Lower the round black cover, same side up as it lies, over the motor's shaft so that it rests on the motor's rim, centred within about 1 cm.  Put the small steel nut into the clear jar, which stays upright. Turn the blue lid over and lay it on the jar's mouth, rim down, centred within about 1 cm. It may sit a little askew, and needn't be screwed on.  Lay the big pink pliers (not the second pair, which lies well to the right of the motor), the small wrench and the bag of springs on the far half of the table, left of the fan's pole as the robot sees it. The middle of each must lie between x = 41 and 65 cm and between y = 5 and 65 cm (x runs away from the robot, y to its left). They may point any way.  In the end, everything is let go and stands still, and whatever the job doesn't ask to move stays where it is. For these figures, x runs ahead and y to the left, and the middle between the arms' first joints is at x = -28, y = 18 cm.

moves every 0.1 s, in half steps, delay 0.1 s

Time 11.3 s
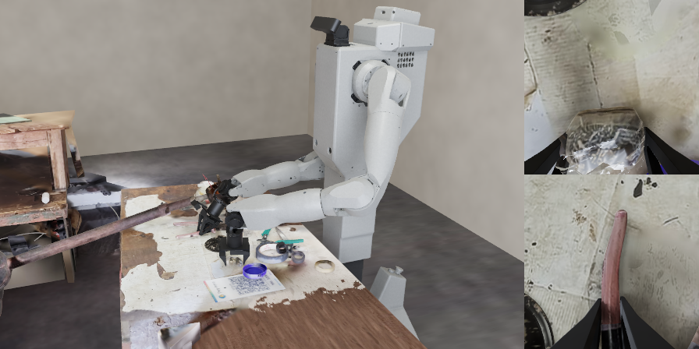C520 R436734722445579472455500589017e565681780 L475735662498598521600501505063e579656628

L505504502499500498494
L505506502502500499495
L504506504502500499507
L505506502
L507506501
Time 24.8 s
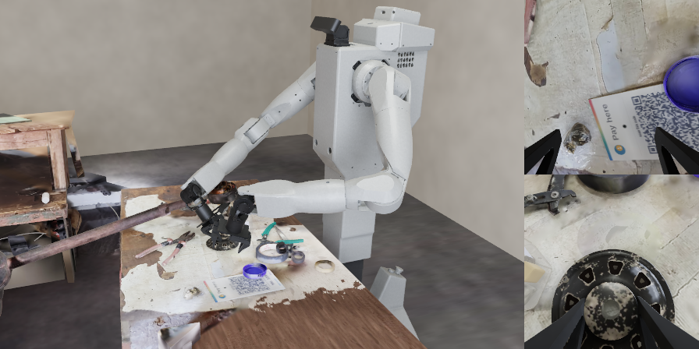C520 R462727702559576474458502409046e496648794 L470705638471593524596529502086e593647613

R432374530503528496490 L530494617491526496495
R438384560504534494490 L526492632492528497494
R450402579506536495490 L524488638493528499494
R470416587505534493490 L525486635493528499494
R480422586505532493490e500460612 L524486631492528497494
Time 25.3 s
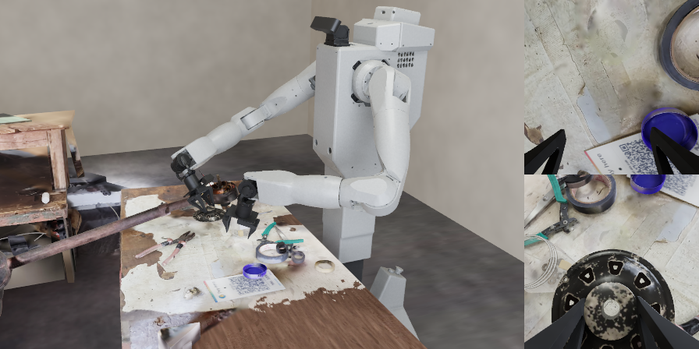C520 R449699711554575462436507424046e492639811 L479706668481596521594524477077e591651618

R493432584505532493490e509460612 L524486631492528497494
R495434588505532493490 L521486635493528499494
R498432590504532494490 L523488634493528499494
R499438592504530496490 L523492634492528497494
R508454597505528493490 L523494634492528497494
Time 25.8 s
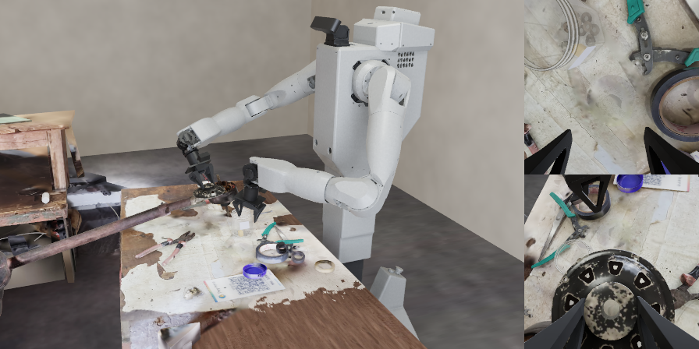C520 R447683730545574451418514445046e496631836 L487705699489598516586517452065e581656627

R512460595505530493490 L522494637493528499494
R515470597505530493490 L521498635493528499494e429506558
R515474602505528493490 L521500631492528497495e422498559
R513484601505522493490 L513500619492526497494
R512492599504518494490 L506502615494522501495
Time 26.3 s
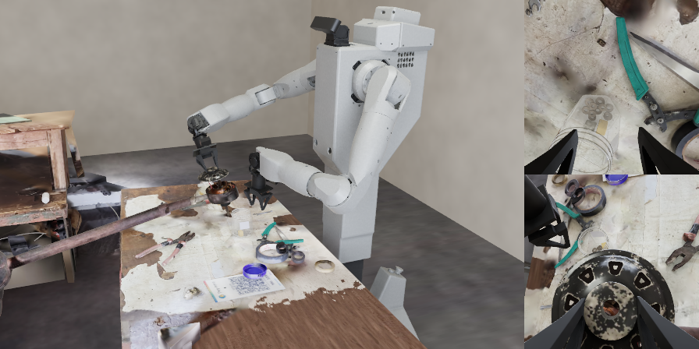C520 R450674753536574443407521469046e506622859 L497707731497599510571509430054e567659642

R510508573501510497490 L515510615493524499494
R514526549 L524518615494526496495e431490573
R513532521 L519520614494524496494e429484573
R513528503 L509518603491520500495
R506512499 L501520605495516503494
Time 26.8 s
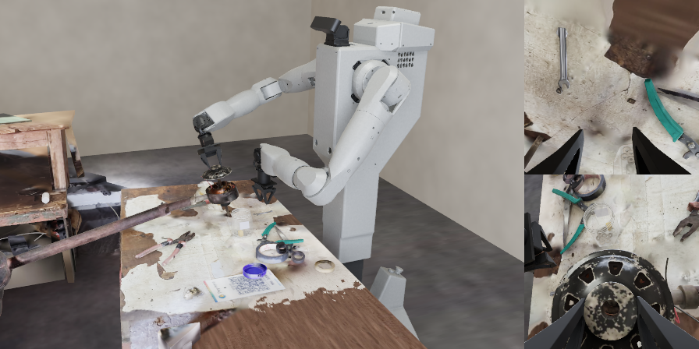C520 R452679767533575443406523475046e513617869 L503713758501600503555502417044e553660660

Re505512497 L515534611497514499494
R499496498e504510498 L518552585499510498494e480502575
R503498496 L514562560499504498494e492506555
R505500497 L503546523497500499495
R504498498 L492534502
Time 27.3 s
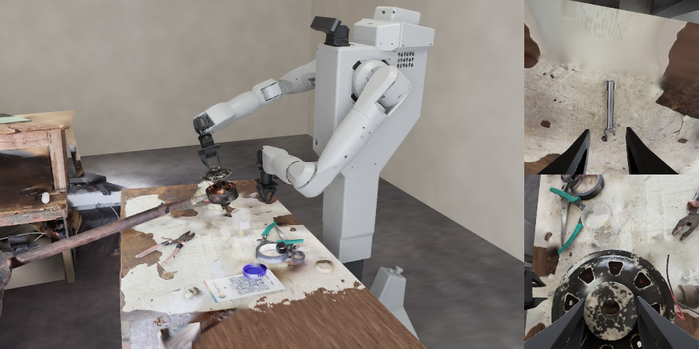C520 R452680767533575442406522475046e514619868 L506724778501600501547500412032e548660678

R501494497 L497516499
R499494498
L498498501
L496496502
L496496502
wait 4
R499498498498502496490
R498498496498502492490
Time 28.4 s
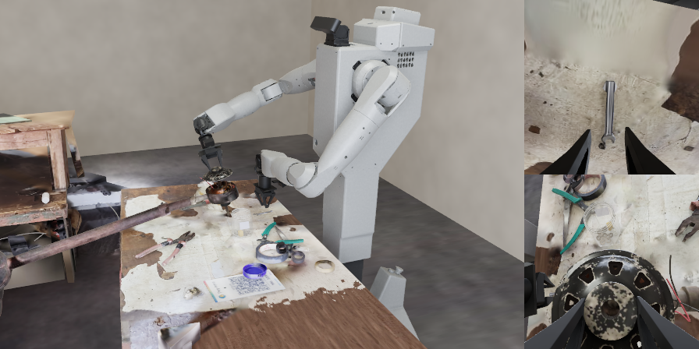C520 R453680766534574442406523475046e514619868 L505728777501600500548500412031e549661679

R498502496499502494490
R498506496
R502510499
R504514500
R506518499
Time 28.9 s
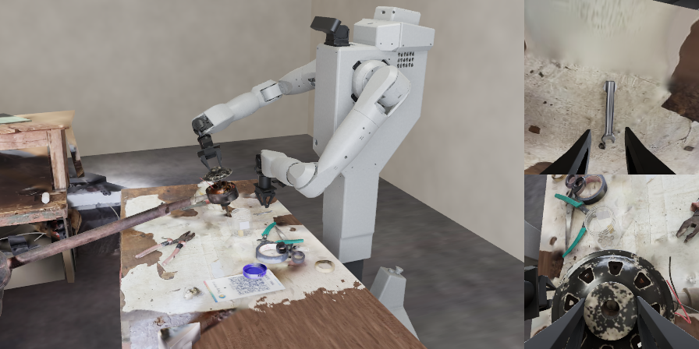C520 R452680766535573441406526476046e514620867 L505728777501600500548500412031e549661679

R507522501
R507520501
R505520502
R505520502
R504518500
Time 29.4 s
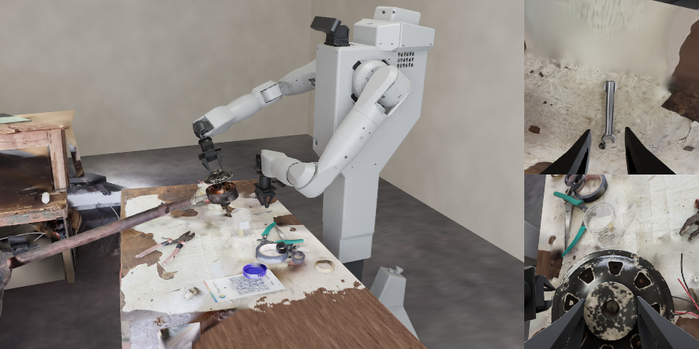C520 R453683766536572441407526476046e514621867 L505728777501600500548500412031e549661679

R505520502
R506522504
R505520502
R505520502
R505520502
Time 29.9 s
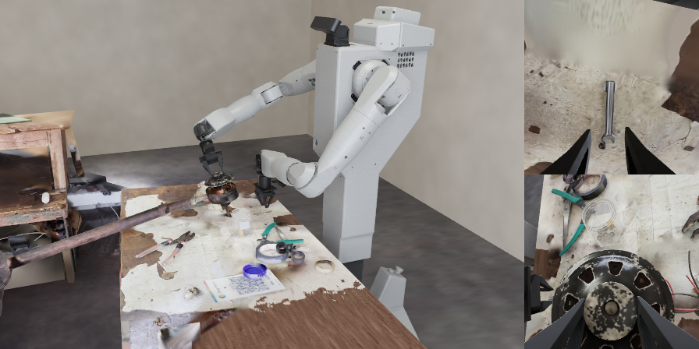C520 R454686766536572441407526476046e515622867 L505728777501600500548500412031e549661679

R505520502
R506522504
R506522504
R506520504
R507520501
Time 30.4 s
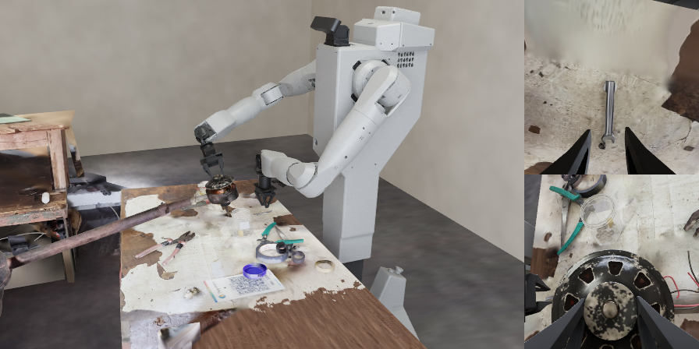C520 R454689766536572441407526476046e515623866 L505728777501600500548500412031e549661679

R507522501
R505520502
R506522504
R506522504
R506520504
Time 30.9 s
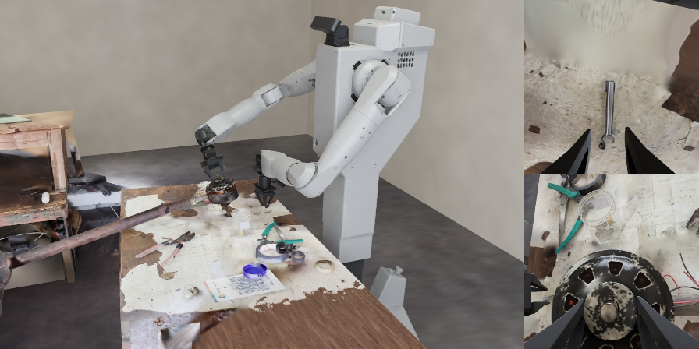C520 R455692766535572440406526476046e515624866 L505728777501600500548500412031e549661679

R508520503
R508522503
R508522503
R505522502
R508524503
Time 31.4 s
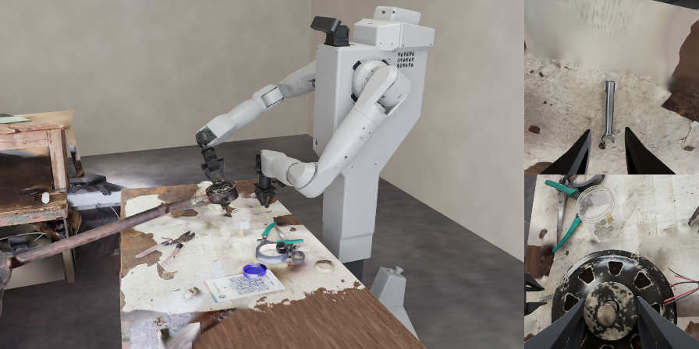C520 R455695766535572440406526476046e516625866 L505728777501600500548500412031e549661679

R508524503
R509526504
R509530504
R500500500500500500490
R500500500
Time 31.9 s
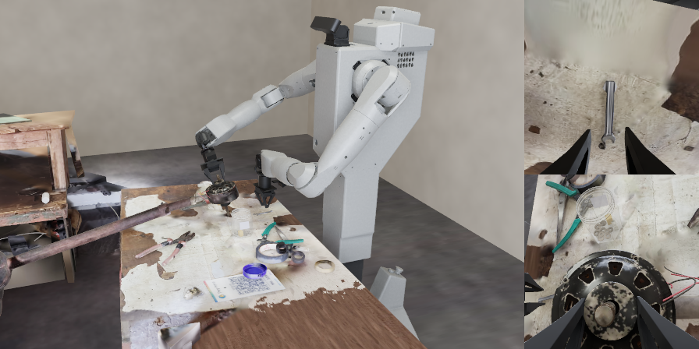C520 R455695766535571440407525475046e516625865 L505728777501600500548500412031e549661679

R501506502
R504510504
R504510503502500499523 L503508501500502500500
R505510502502500499523 L504518498500504500500
R505510502500500500521 L502524499
R504510503 L501532497
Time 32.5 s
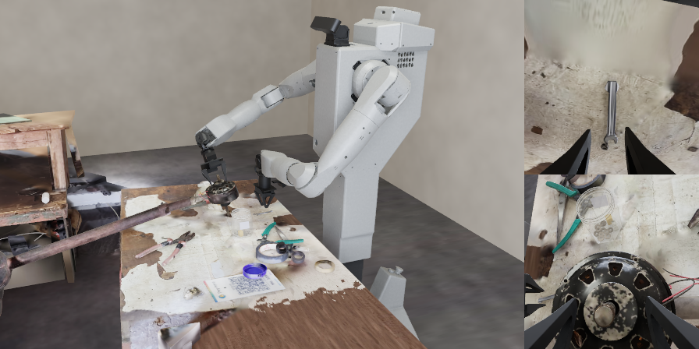C520 R455695766536571439407525475066e516625865 L504729777500600501547501412031e549661679

R504512504 L504528498500502500495e521516510
R504512504 L504520500500502500495e522516509
R504510503 L508516503
R504510503 L504512503
R504510504 L498510501
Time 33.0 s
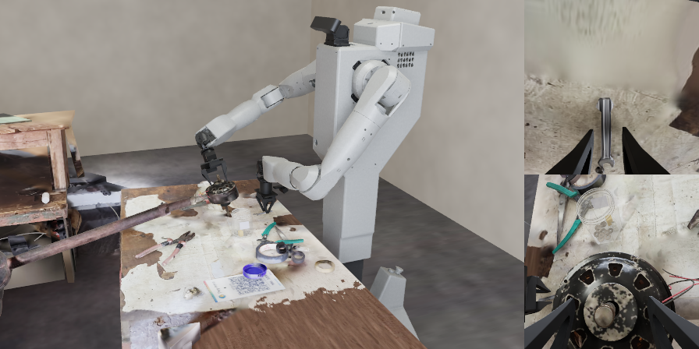C520 R455695766536571439407525475068e516625865 L506735777500600500546500411026e553664681

R504510504 L500510500
R504510504 L499506503e511508508
R504510504 L496504502e510508506
R504512503 L500504500500498500495
R504508503 L500504500500500500495
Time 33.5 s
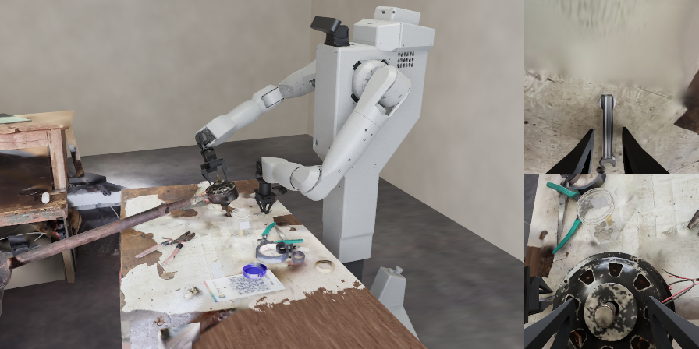C520 R455695766536571439407525475068e516625865 L505735777500600500546500411025e553665681

R501504502 L502502499499500498493
R501506502 L501502497499500498493
R501506502 L501502497500500500493
R501506502 L501504497500498500494
R501504502 L502502499500498500495
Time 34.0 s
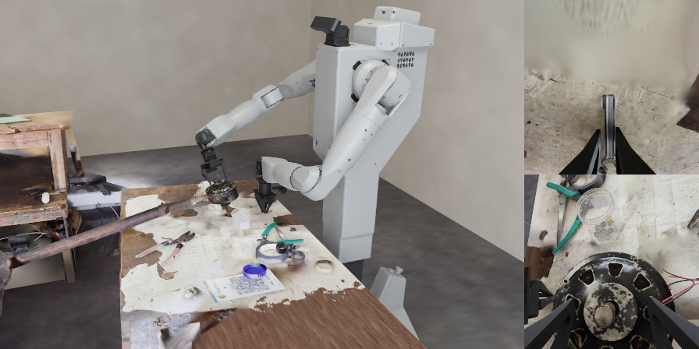C520 R455695766536571439407525475068e516625865 L504735777500600501546501411013e554665682

R501504502 L503500501499500498495
R503504501 L503502501499500498495e510508506
R501504502 L502502499498500501495e512508505
R501504502 L504492500500500500495
R503504501 L502478499500500500506
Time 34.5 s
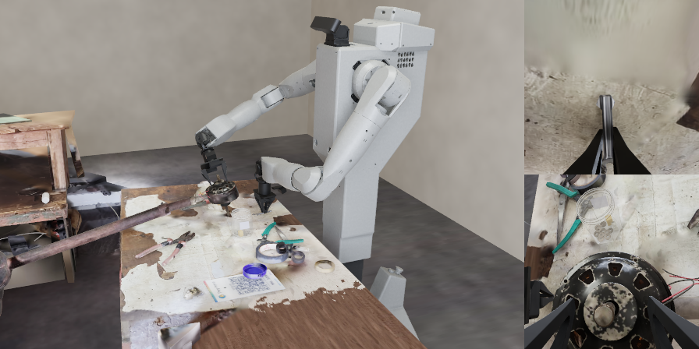C520 R455695766536571439407525475068e516625865 L504735777500600500546500411010e554665682

R503504501 L496448491
R501504502 L490420485500498500500
R501504502 L466406450501488502500
L446406420502480504500
R501504502 L438424390500472504500e469456403
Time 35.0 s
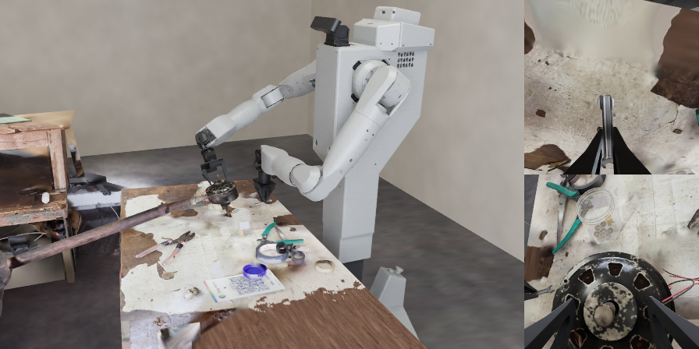C520 R455695766536571439407525475068e516625865 L503719773500600501549501413010e552663676

R501504502 L437442379500466504500e472450395
L430450370498462505500
L430458370498460505500
L436470373500462504500
L441480373501462502500e504458415
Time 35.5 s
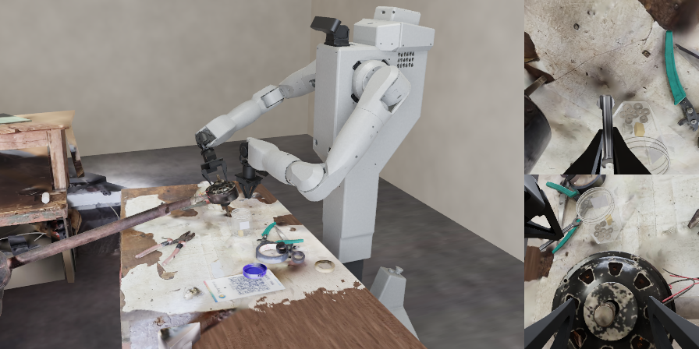C520 R455695766536571439407525475068e516625865 L485704744496600502574504433010e549654654

L443492370501462502500e505456417
L433490361498462505500
L426494362499460507500
L437504366499460503500
R497490499 L443514370499460503500e515478454
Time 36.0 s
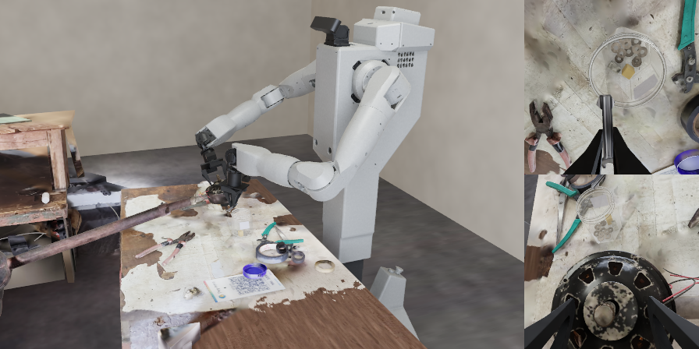C520 R455695766536571439407525475068e516625865 L470702713493600501591507460010e552647638

R495478498 L442516370501460502500e513478460
R493450490 L440518367499460503500
R495430485501498502500 L436520369500460504500
R527442464505480515495 L443528372502462504500
R561466447511464526495 L446534375501462502500
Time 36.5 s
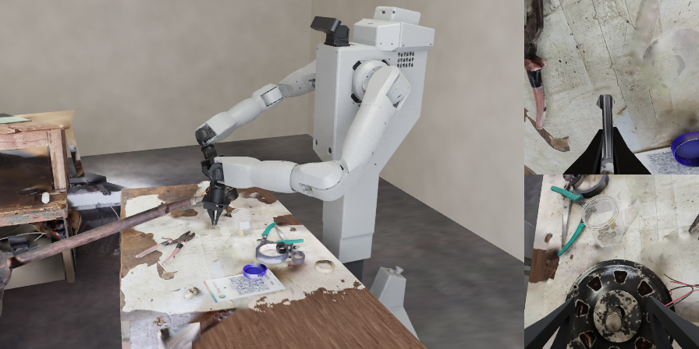C520 R456689764536573442407524473067e515624866 L454706682489599500599511493010e555644631

R589498455514454529493 L449540376501460502500
R597518471514450529493 L448542378501460502500
R593530498515448530493 L451546388501466502500
R584534511516448532493e514502511 L452548403501472502500
R574540528516450532493e521502516 L460554429503482501500
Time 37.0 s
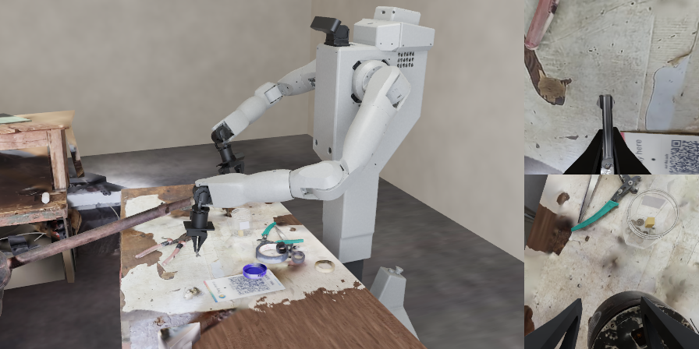C520 R476693758532589468422506438053e514622867 L441717649487599496596513526010e553644633

R572552536516452532493 L465554444503490501500
R566568547517452529493 L476550465
R557574547517450529493 L484546486
R532582542517452529493 L491536500
R519590538514456529494 L494524510
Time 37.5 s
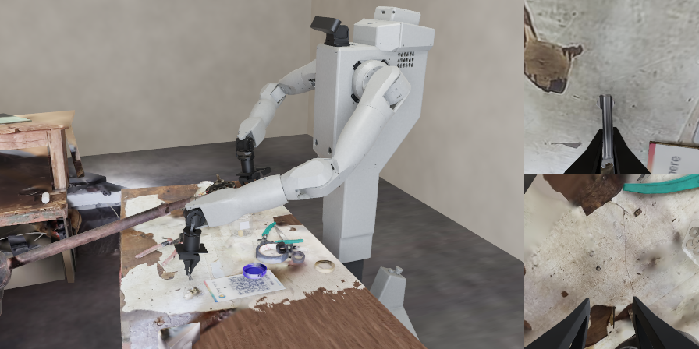C520 R491709769511599493457499410038e519623869 L436731637488599495593513533010e547644641

R511586521509472518494 L495514507
R510582506505488506500 L497512504
R504558498 L499508503
R499532494
R498512496 L499500503500498500515
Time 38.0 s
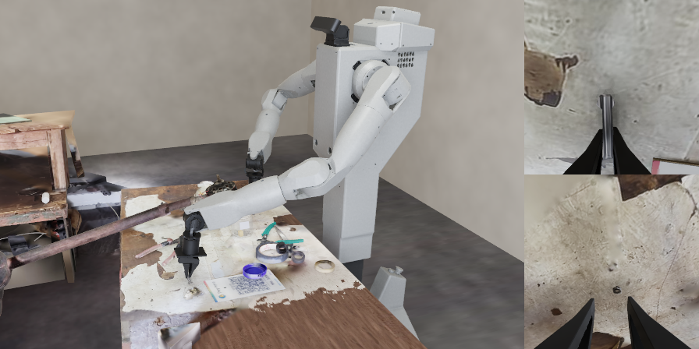C520 R494729773501600501474502404031e522629868 L435733638488599496594513533010e545645644

R498502496e509508500 L499500503500498500515
Re507506501 L497498504500500500510
R504502498
R507502501
hold
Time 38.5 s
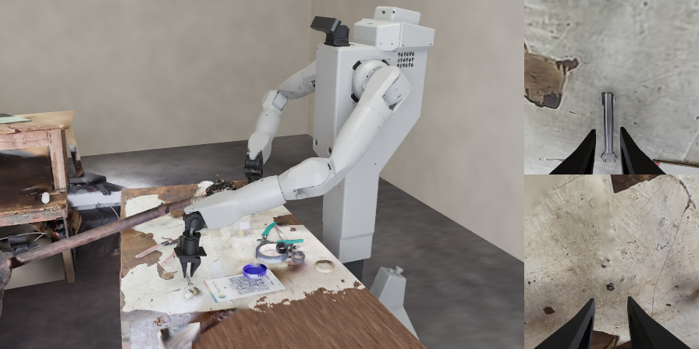C520 R492729773500600500474500404031e522630867 L435733638487599496594513533022e545645644

hold
hold
R498510501
R496520502498500501500
R498524501
R504524500
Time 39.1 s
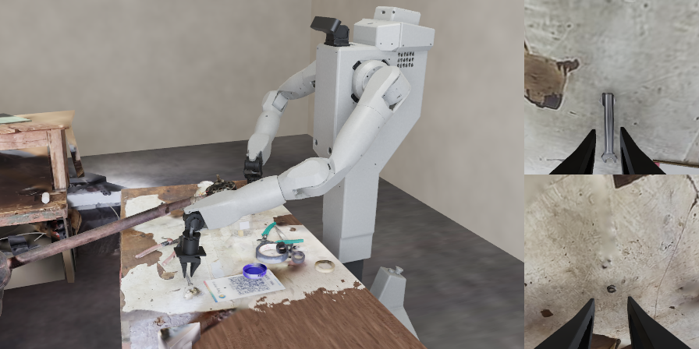C520 R492732773500600500473500404031e522631867 L435733639487599496594513533022e545645644

R503520496499500498495
R500516496499500498495
R499512498
R501512497
R503508496
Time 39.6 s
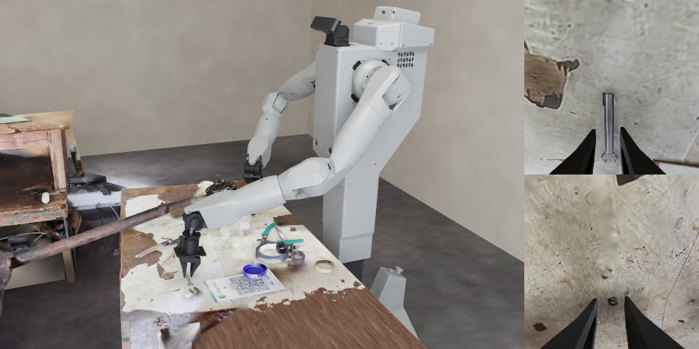C520 R492735773500600500473500404025e523632866 L435733638487599496594513533022e545645644

R503504496
R501504497
R501504497
R503504496
R501504497
R501504497
R501504497
R501504497498500501495 L500492500
R501504497498500501495 L500484500
R501502497498500501492 L504464496
R502502495498500501492 L505446497
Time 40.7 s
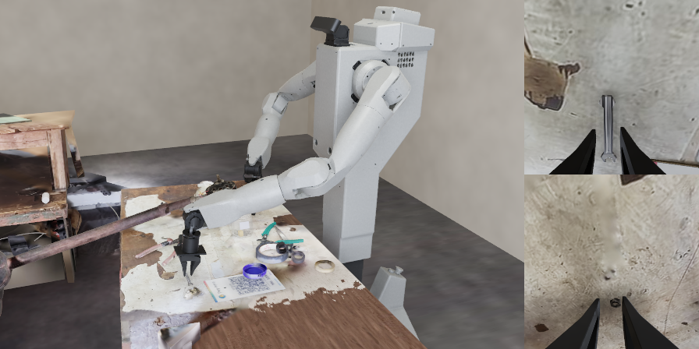C520 R492735774501600501473502404020e523633865 L435732640488599496594513533022e546645643

R501504493496500502492 L531450487500506500500
R499504489496498500494 L555462484499512498500
R500502487494498501495 L581476484498522496500
R499502485494500501495 L597490489497530495500
R499490485494500501495 L611502489497536490500
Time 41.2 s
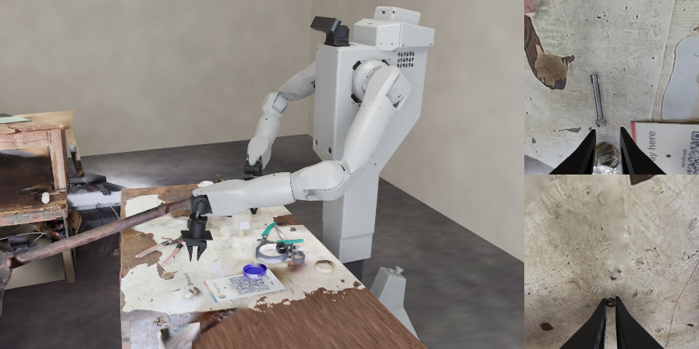C520 R492735775501600503474503404009e523632866 L444719641487599499597513522022e556643630

R499478485494500501495 L612500491497540490500
R495450478495504503506 L612494491496542493505
R496426475500508500500 L616494491497542495505
R482412442499526503500 L623498490498542492500
R469410408499544503500 L627502490497544490500
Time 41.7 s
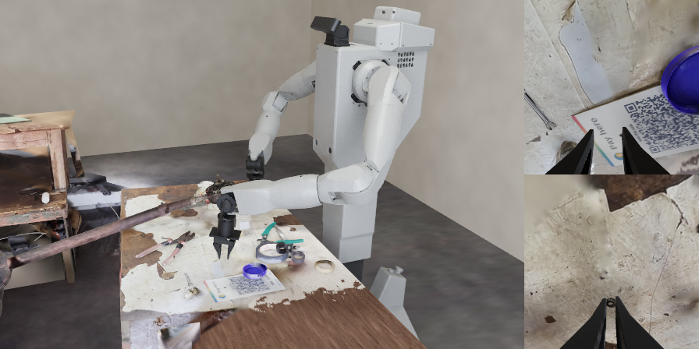C520 R494727770502600501468502405009e522632865 L470717642493600501599507485026e576640614

R473416384496548502500 L628504492497544490500
R478422372494548501500 L629502493498544492500e593476458
R474430381496548500500e464554411 L608518493499530494500e579488474
R470438387497546499500e461546405 L590538497499514494500
R468450388498542501500 L548540494
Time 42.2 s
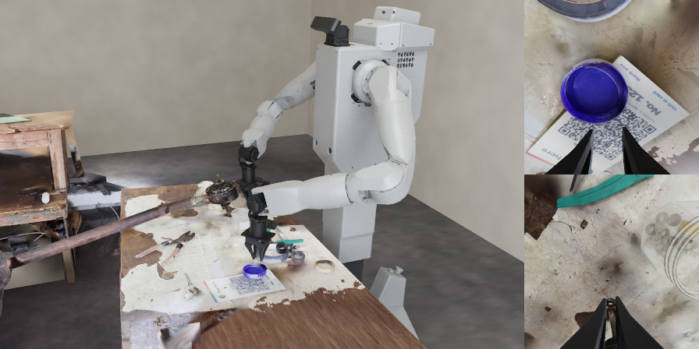C520 R487708745501600501430502428009e514642849 L499719641499600500588501453026e595635604

R466454392497538504500 L518534500
R475482410496524502500 L501516502
R483506430498510501500 L499506503
R490522467
R500528491
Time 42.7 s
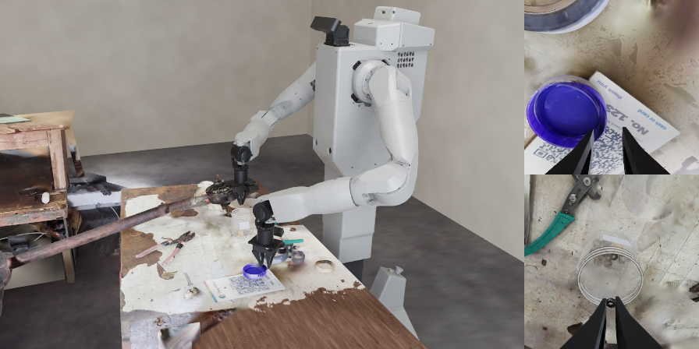C520 R480703724500600499416499446009e507649829 L503725641501600500588499452026e599636604

R499516503
R499506503
hold
R496496502
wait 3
R499508503 L499504498500506500500
R499518503 L496508496500512500500
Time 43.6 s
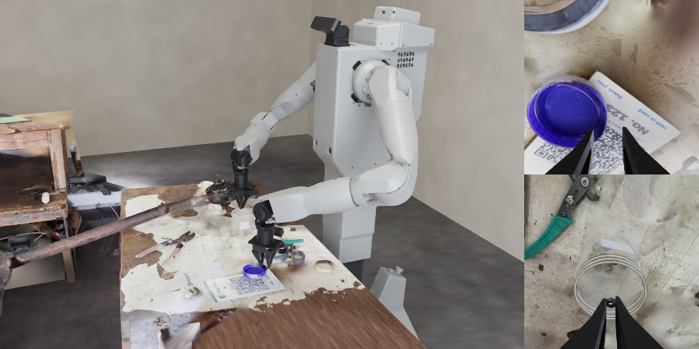C520 R480706723500600500415500447009e508650828 L503725641501600500587499451026e598636604

R498534505 L491516491500522500500
R502550508 L487522491500532500500
R505552506 L492528497500522500500
R507546501 L494530501500506500500
R506536495 L499524503500500500493
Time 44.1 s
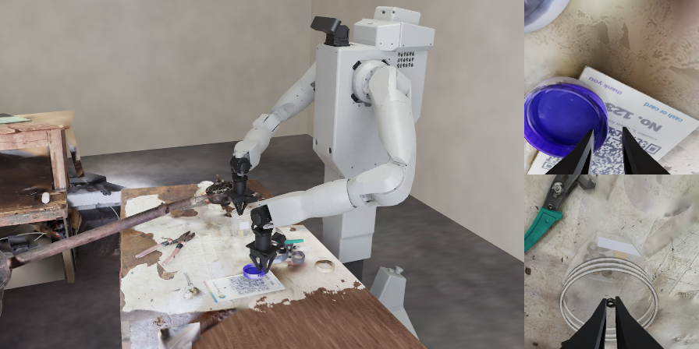C520 R479715725499600500415499447009e510652829 L501730639500600500577500436026e597637604

R504532496 L502518504500500500493
R504524496 L501508502500500500495
R505516497 L502504504
R505508497 L502504504
R504504498e512510496 L502504504
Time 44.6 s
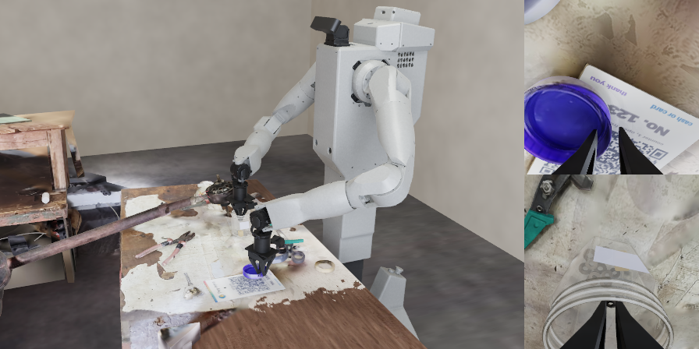C520 R479721725499600500415500447009e512654827 L500732639499600500577501436020e596638605

R503502496499502498514e512510496 L502504504500500500481
R507506496499502498507 L501502502500500500481
R504502498 L503502501499500498494
hold
R502490499
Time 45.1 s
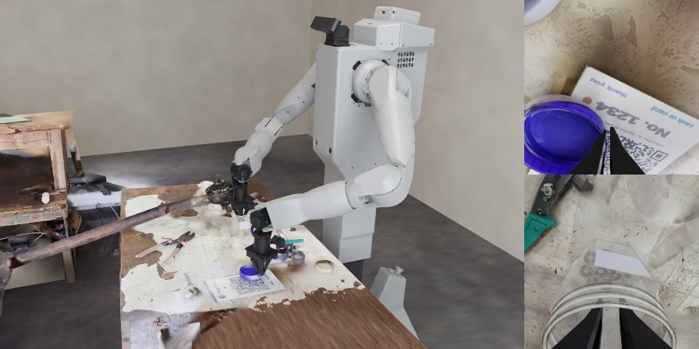C520 R479721725500600500415500447015e514655827 L500732639499600500577500436004e596638605

R502478499
R502446499 L501490502
R500420500 L501480502
R488410495484496499513 L500450504502500499497
R485418488468494498513 L498424510506498499497
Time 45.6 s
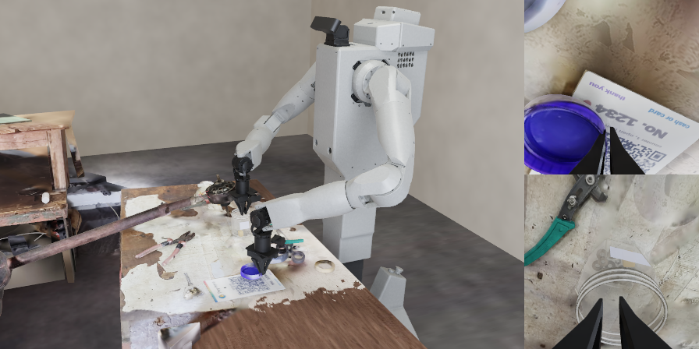C520 R482710724502600498416501446018e512654829 L501731641501600500576499435004e596637605

R494448492460494496540 L495410525521484492497
R513480498461492488540 L487408540537472484497
R524494495459490485540 L487424554545470482497
R513486491454490489530 L492442555546470479497e496512509
R509476487448490490517 L496450558547468478497e498520514
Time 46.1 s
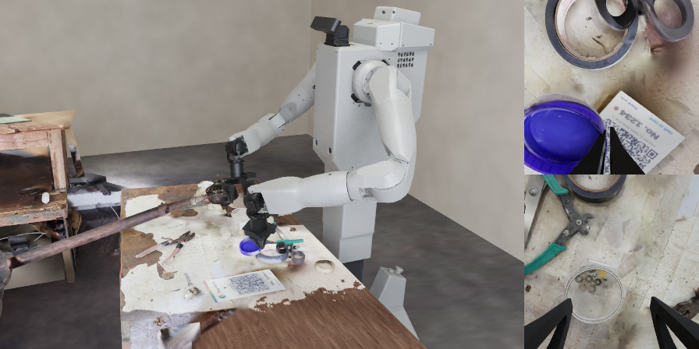C520 R479697719509591460419484444079e520654838 L500710651511595529587505451004e595634603

R509474487445488488506e562524525 L500458567550468475497
R511476486444488486500e560528512 L504458565550468475497
R512480483443490484500 L497456562548468476497
R512476476441488485500 L497454560548468476497
R508472476439488486500 L495454561548468476497
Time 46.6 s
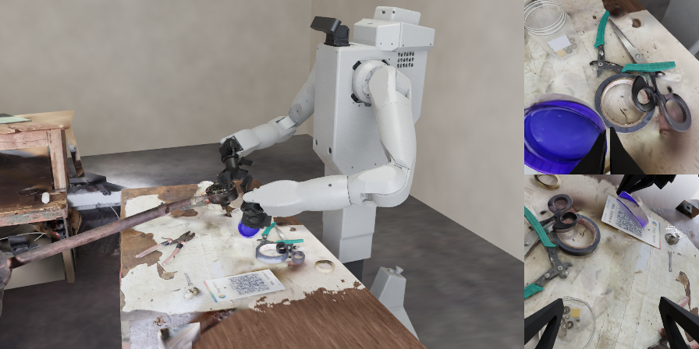C520 R478686714523557421423462449089e532659843 L499696668514568572598500481004e596639606

R503476479449492488500 L498456564548470476497
R500480482459494489500 L501458564548470476497
R502486486471494492500 L499458565548468476497
R501492488482498496500 L501458564548468476497
R502498495492498497500 L504456565548470476497
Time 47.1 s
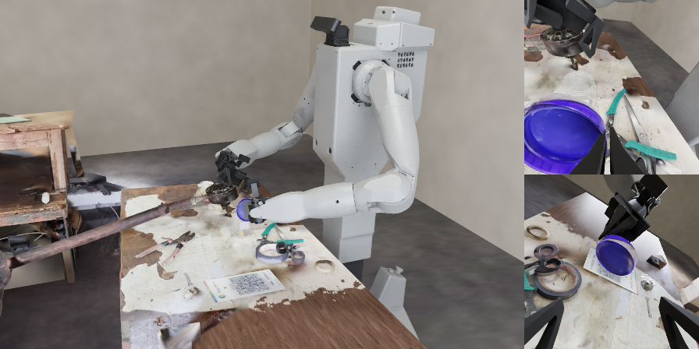C520 R479680710533522408423451460089e537664838 L497684683499529596598482507004e602646611

L504458565548472476497
L502462562546474479497
L503464559544476480497
L503468550536480482497
L504474543529482486497
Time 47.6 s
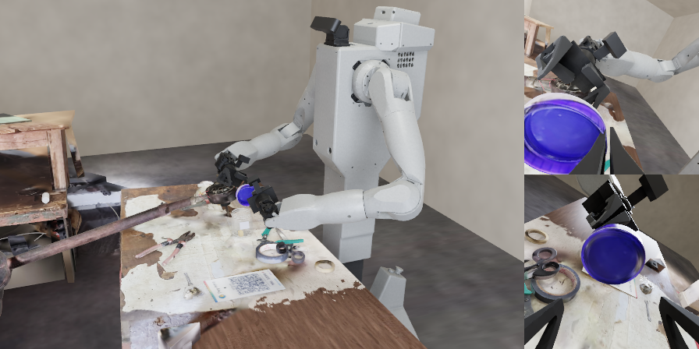C520 R479680710534520408422451461089e538665837 L496673697476491597589458519004e612655619

L502482526520488490497
L503486514513494496497
L500492504506496499497
L497494499e506506508
L499494498
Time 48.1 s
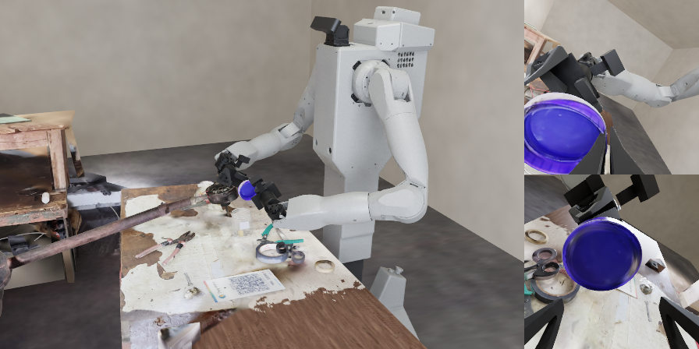C520 R479680710534520408422451461089e538665837 L496670703467481592584450519004e617659624

L499494498
L500498500
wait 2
R503504492
R505508484
R512512465
R518520451
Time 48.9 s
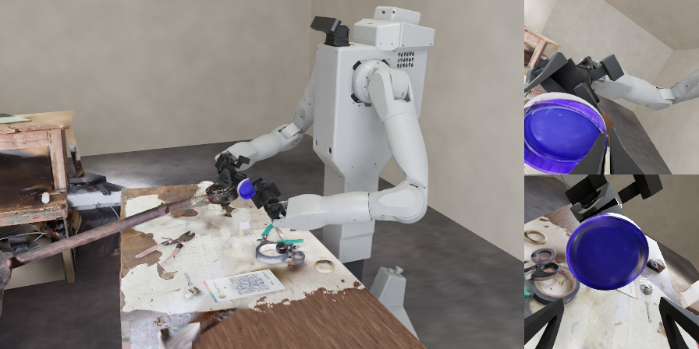C520 R480681708534519408422451461089e538666835 L496669702467480592584450520004e617659625

R524502454
R525480470
R523466488
R518464500
R513472504
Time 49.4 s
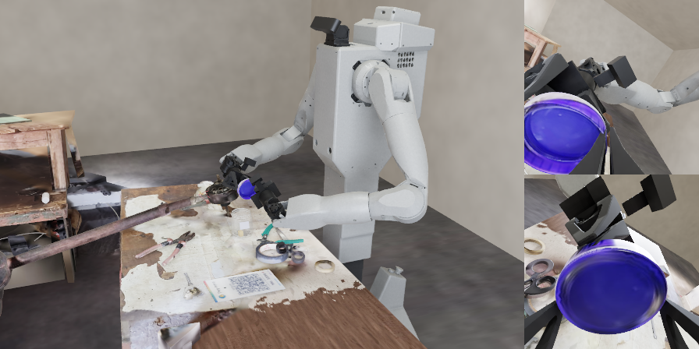C520 R486678700535519408422451461089e539668831 L496669702467480592584450520004e617659625

R513480504
R506492504
R502498504
hold
R497502504
